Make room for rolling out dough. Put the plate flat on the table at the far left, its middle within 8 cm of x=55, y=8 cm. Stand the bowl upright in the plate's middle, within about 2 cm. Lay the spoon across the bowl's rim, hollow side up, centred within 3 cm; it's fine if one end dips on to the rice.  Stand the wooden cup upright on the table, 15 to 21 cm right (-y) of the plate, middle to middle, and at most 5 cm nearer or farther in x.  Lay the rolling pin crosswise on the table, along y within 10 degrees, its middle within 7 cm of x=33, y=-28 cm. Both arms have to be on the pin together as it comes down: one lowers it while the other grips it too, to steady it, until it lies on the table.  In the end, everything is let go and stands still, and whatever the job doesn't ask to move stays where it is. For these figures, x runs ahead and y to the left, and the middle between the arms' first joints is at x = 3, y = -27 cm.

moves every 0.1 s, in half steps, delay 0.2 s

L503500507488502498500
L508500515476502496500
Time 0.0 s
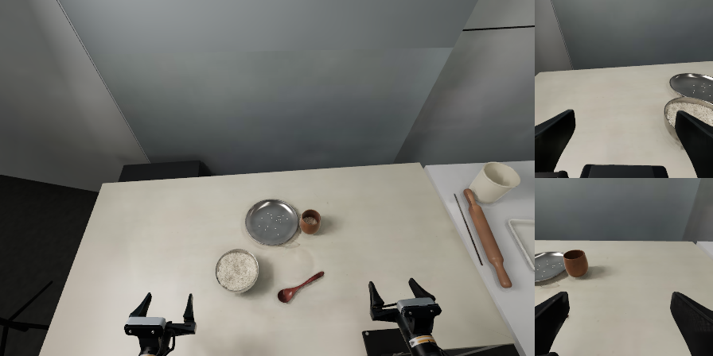C551 R581686317491527596600503508100 L439687309499524597600504500100

L518496537455504489500
L531490558442506483500
L550486591434506471500
L564484616431504463500
L576498634434500455493
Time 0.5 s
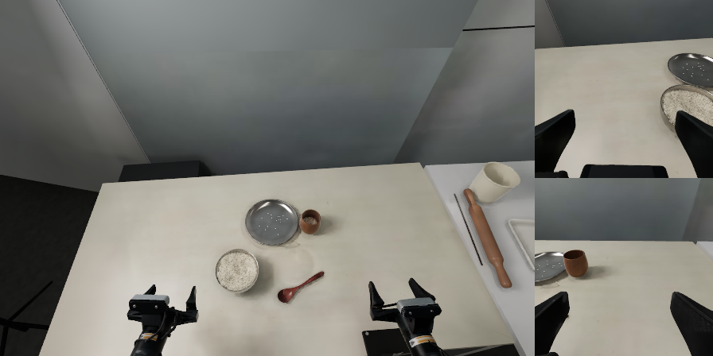C551 R581686317491527596600503508100 L441687315503549587600500497100

L581512641439498454493
L581538637439494450481
L582554633439494450484
L577574624442492448472
L574584619444490448480
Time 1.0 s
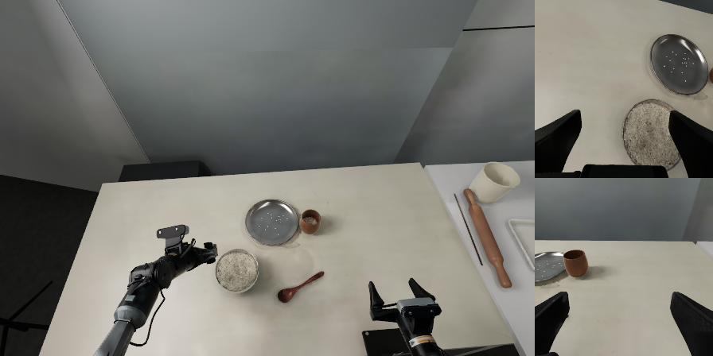C551 R581686317491527596600503508100 L455690343521580557595470507084

L567590610449490449471
L564588606455490450480
L551568583468492458481
L542550564477494466490
L527524535487496478495
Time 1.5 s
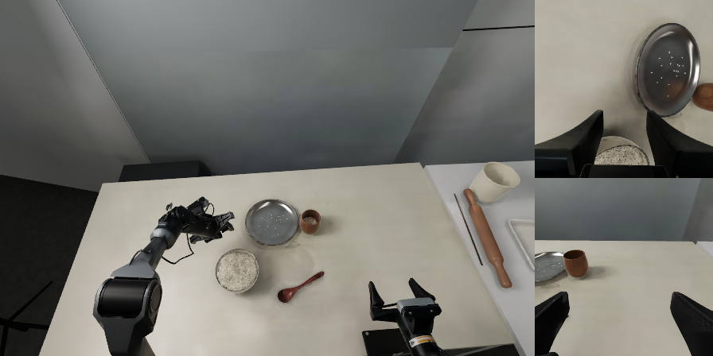C551 R581686317491527596600503508100 L468709368546584529580447529040

L518506515494500487500
L510494504499500494500
L506492501
L506492501
L506492501
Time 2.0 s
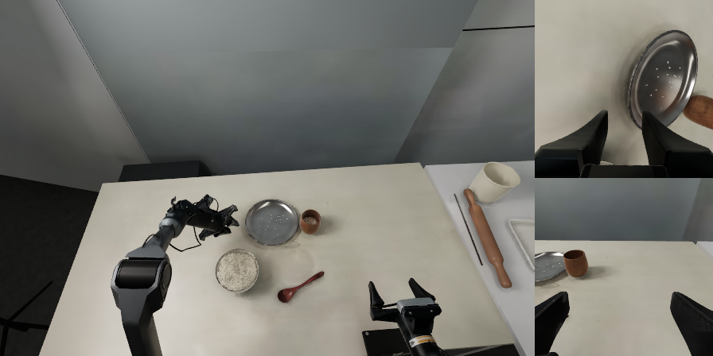C551 R581686317491527596600503508100 L471714374554581524573441535034

L506494501
L506494501
L506494501
L506492501
L506492501
L504494501
L504494501
L504494501
L504494501
L504494501
L504494501
L502496500
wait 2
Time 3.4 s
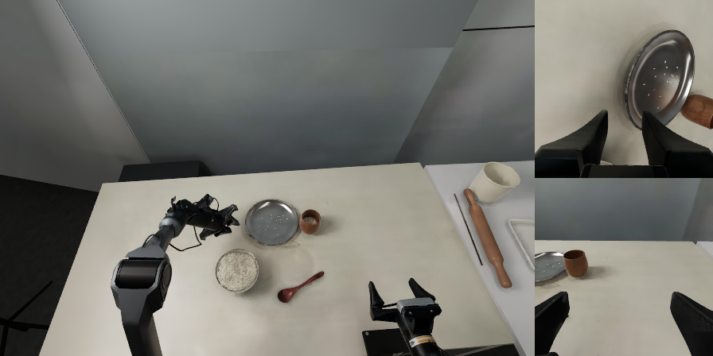C551 R581686317491527596600503508100 L472714374554580524572440535034

hold
L510512504501500496500
L521528507
L533546511503500492492
L540562515503500492492
L544564513505500495493
L543562511503500494500
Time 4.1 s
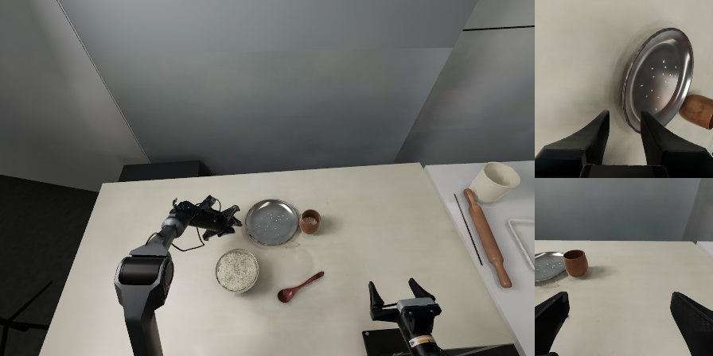C551 R581686317491527596600503508100 L475717376558578525570437534029

L535552508
L527542506
L521534507
L521528509
L515520508
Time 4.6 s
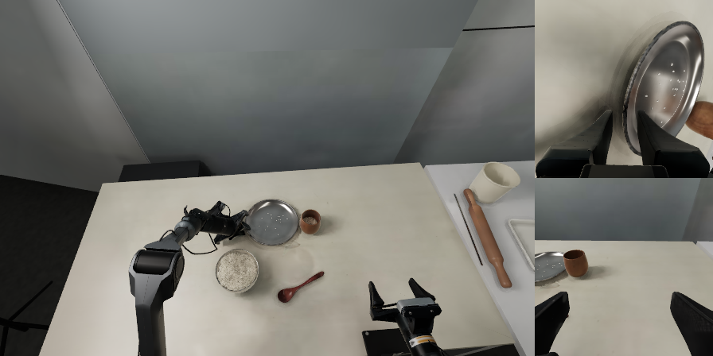C551 R581686317491527596600503508100 L482727378560575526568434534024

L510514504
L504514499499500504476
L502514498499500504477
L502512498500500502490
L503512496500498502494
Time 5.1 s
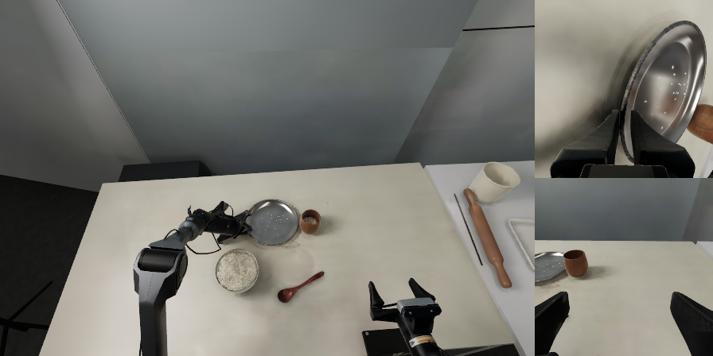C551 R581686317491527596600503508100 L484729379561575527567434533010

L503512496497498504494
L501514496497498504494
L501514494
L501514494
L488504496501498496494
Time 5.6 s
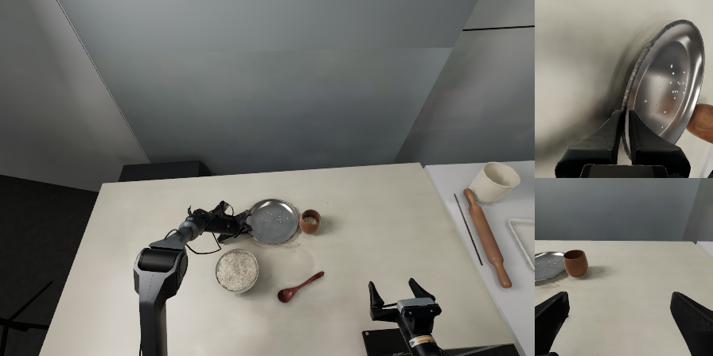C551 R581686317491527596600503508100 L484728379561574527567433532007

L478494496504498490494
L466482497507500485494
L456468497507498479495
L456446497507498479495
L462428496507498481500
L437434486504490486500
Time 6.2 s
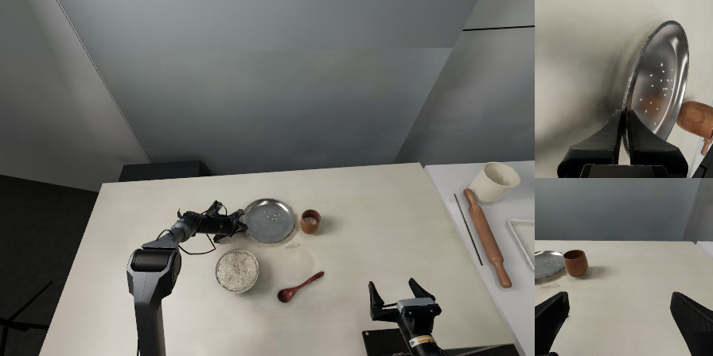C551 R581686317491527596600503508100 L479725380567568530561426529005

L413440476504484488500
L382464465503474492497
L365484460503468494497
L359494459503466496497
L357498459502466498497
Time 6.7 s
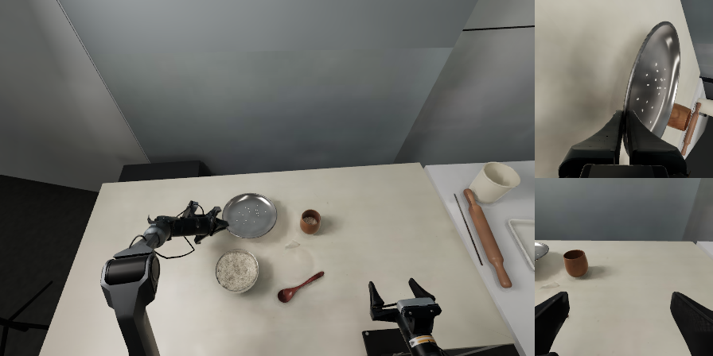C551 R581686317491527596600503508100 L461716376568562540552422534004

L359498459502466498497
L359496459502466498497
L367496460502468498497
L377496462503470496497
L406496469503478496497
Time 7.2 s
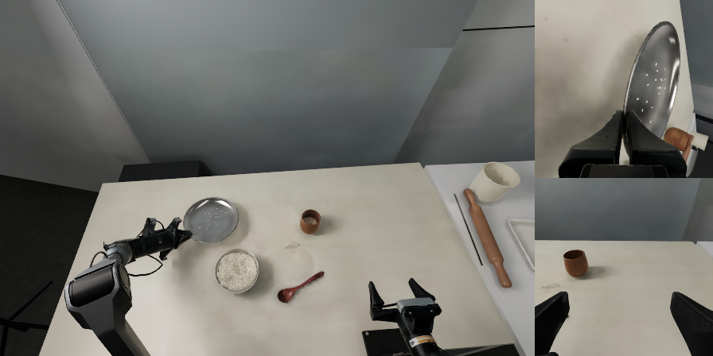C551 R581686317491527596600503508100 L430717368555562556542422546004

L431494473503484496497
L466494482503492496497
L494494489
L509494493
L513494496
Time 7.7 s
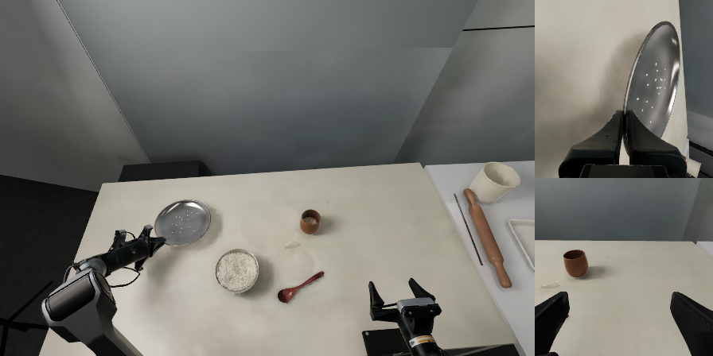C551 R581686317491527596600503508100 L411717363545562565534421551004

L515494496
L515494496
L513496496
L513494496
L513494496
L513494496
L513494496
L513494496
L511494498
L506494499
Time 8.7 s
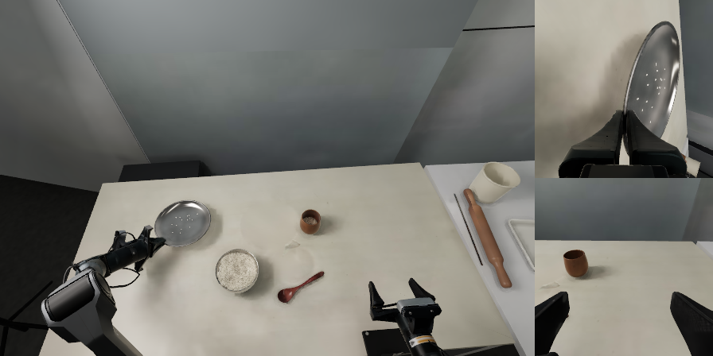C551 R581686317491527596600503508100 L412717363546561565534421551004

L502496500
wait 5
L502514500495500503497
L502530500493500505497
L500546502489500508497
L498558500486500510497
L498558500484500510497
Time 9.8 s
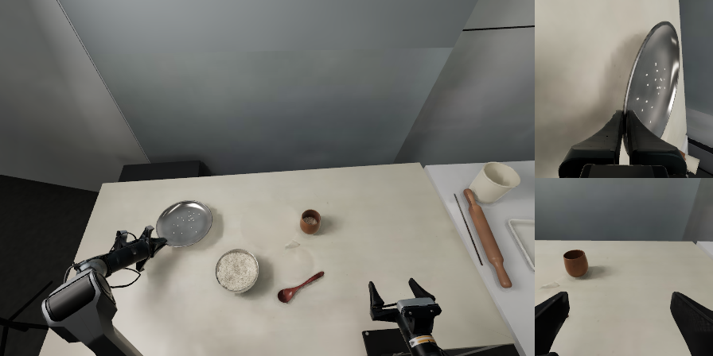C551 R581686317491527596600503508100 L413718363546561564534421551004

L496552499484500512497
L496546499486500512497
L494542499486500512497
L492542497486498510497
L491540494487498508497
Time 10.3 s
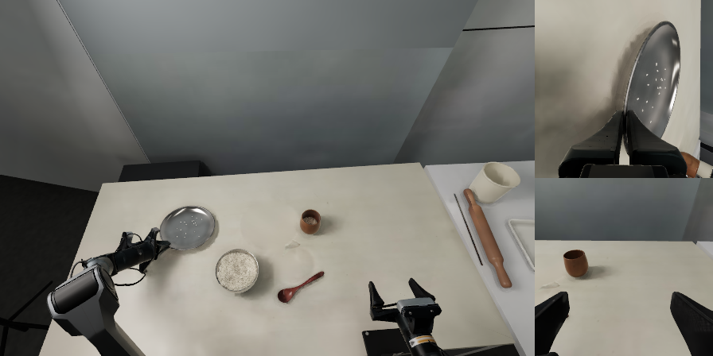C551 R581686317491527596600503508100 L414724363544567560538425555004

L491540492487498508514
L491540491489498508507
L489536492489498506500
L495524493493498503500
L497520495493500503500
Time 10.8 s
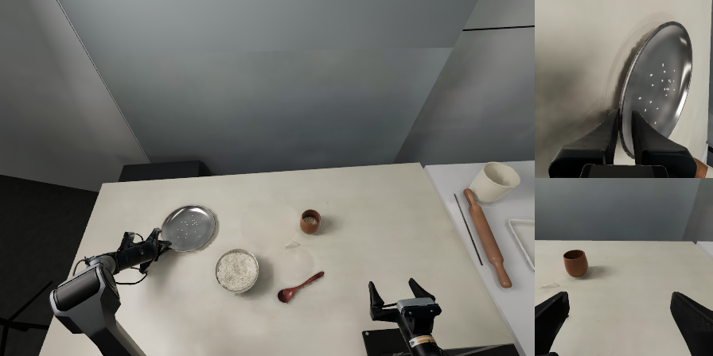C551 R581686317491527596600503508100 L413727363542570558539428558012

L495520495493500503500
L497520495493500503500
L496516497493500503513
L498514500495498503513
L498514500495498503508
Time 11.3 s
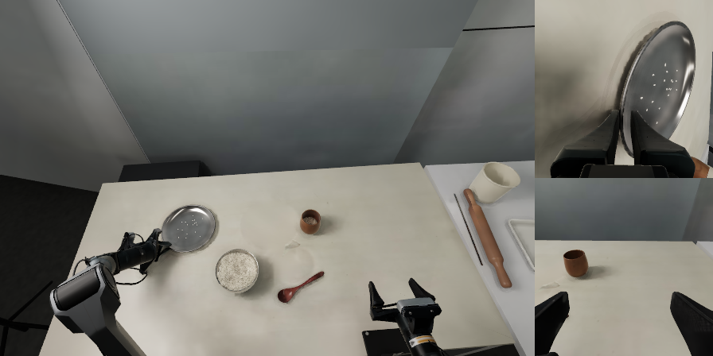C551 R581686317491527596600503508100 L413727363542570558539429558014

L496514499495500503500
L488498488493498505500
L478482476493498505500
L478462458487498504500
L481452444481498503500
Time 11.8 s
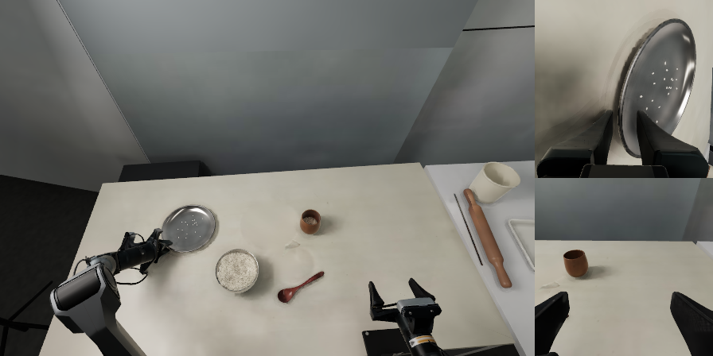C551 R581686317491527596600503508100 L413726363542571557540429558023

L532458428462492498500
L579470415446488493500
L616480411438486496505
L630482410437486502505
L628482411445488515505
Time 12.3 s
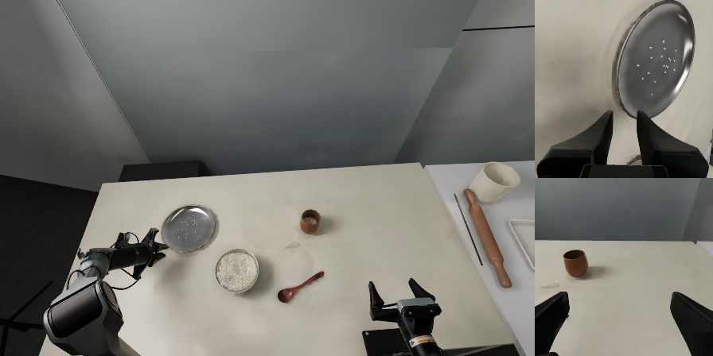C551 R581686317491527596600503508100 L419715352541579545537440571024

L624480413451488525500
L619480416464490533500
L616480420476492539500
L609480426490496539500
L604478434500498536500
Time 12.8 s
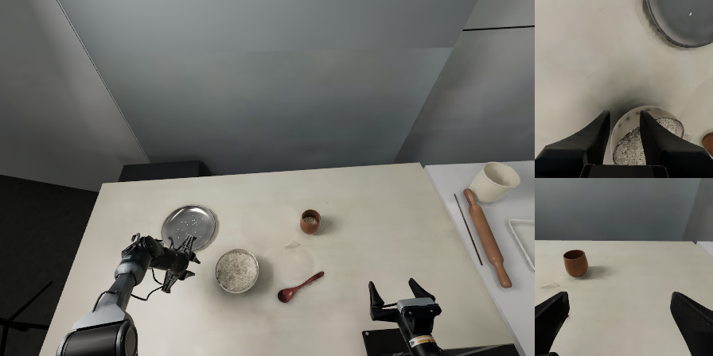C551 R581686317491527596600503508100 L448708334530594517539471588029

L581482450508498528505
L562486466513498522505
L531496487510498514500
L512500500509498508500
L499504508505498505500
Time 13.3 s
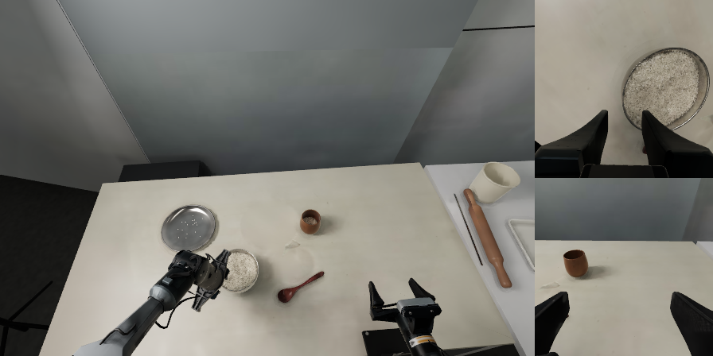C551 R581686317491527596600503508100 L468703321512598516545480587033

L496504510505500505500
L498504510
L498504510
L498504510
L498504512
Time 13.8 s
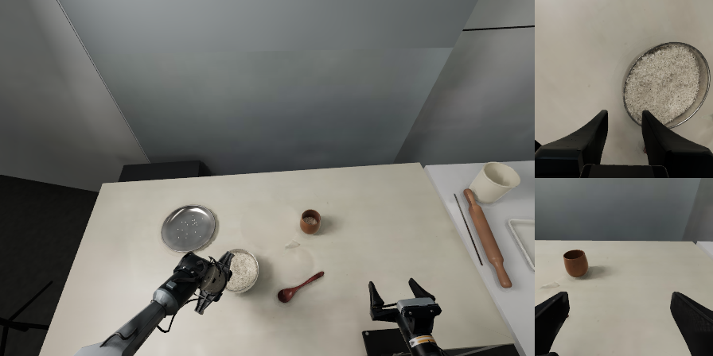C551 R581686317491527596600503508100 L469703320510598517545480587034

L498504510
L498504510
L498504510
L498504510
L498504510
L498504510
L499502508
L501502506
L501502506
